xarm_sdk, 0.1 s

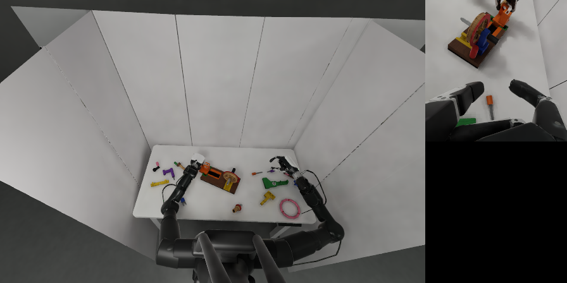R 505 -330 241, 19 79 -58, 94 4 35, 29, tips -8 125 177, -6 176 177, -9 119 109, -35 125 113, -59 129 105. L 590 138 56, 5 6 -100, 90 -43 2, 29, tips 8 125 180, 8 177 179, 12 121 112, 39 124 115, 64 129 106. Camera -107 55 1200, 64 -1 -77, 1 -100 1
right.set_servo_cartesian([505.0, -329.8, 241.0, 148.7, -47.2, 116.3])
right.set_gripper_position(238)
right.move_thumb(-8.4, 124.5, 176.9)
right.move_index(-6.4, 175.5, 177.4)
right.move_middle(-8.9, 118.8, 108.5)
right.move_ring(-34.6, 125.1, 113.0)
right.move_little(-58.7, 128.8, 105.4)
left.set_servo_cartesian([589.8, 138.3, 55.6, 179.0, -4.3, 64.5])
left.set_gripper_position(239)
left.move_thumb(7.8, 124.5, 180.4)
left.move_index(8.0, 176.7, 178.9)
left.move_middle(11.8, 121.4, 112.0)
left.move_ring(38.9, 124.4, 115.2)
left.move_little(64.0, 129.1, 105.8)

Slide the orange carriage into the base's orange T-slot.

right.set_servo_cartesian([505.0, -329.8, 240.9, 148.8, -47.2, 116.3])
right.set_gripper_position(231)
right.move_thumb(-8.3, 124.9, 176.9)
right.move_index(-6.4, 175.1, 177.3)
right.move_middle(-8.9, 118.8, 108.4)
right.move_ring(-34.5, 125.1, 112.9)
left.set_servo_cartesian([586.6, 131.6, 55.6, 179.0, -4.5, 64.7])
left.set_gripper_position(0)
left.move_thumb(7.9, 123.7, 180.6)
left.move_index(8.0, 177.2, 179.0)
